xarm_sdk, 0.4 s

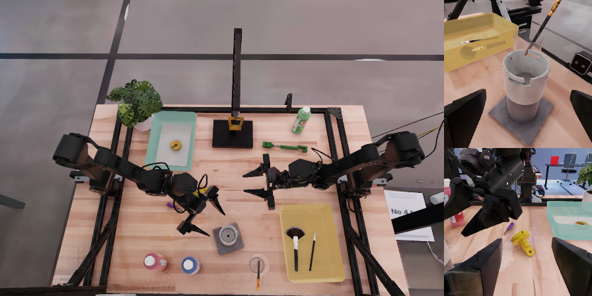R -19 -57 160, -4 98 -18, 100 4 1, 45. L -144 49 123, -53 -73 -43, -81 59 1, 79. Camera -296 12 1025, 43 2 -90, 1 -100 -1
right.set_servo_cartesian([-19.0, -56.8, 159.8, 177.6, -79.6, 94.9])
right.set_gripper_position(480)
left.set_servo_cartesian([-143.9, 48.7, 123.2, 179.0, -64.8, -125.1])
left.set_gripper_position(842)

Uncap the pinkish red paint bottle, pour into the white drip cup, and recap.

right.set_servo_cartesian([-19.1, -56.9, 159.7, 177.6, -79.6, 94.9])
right.set_gripper_position(492)
left.set_servo_cartesian([-151.8, 64.8, 117.6, 178.4, -65.1, -128.9])
left.set_gripper_position(849)
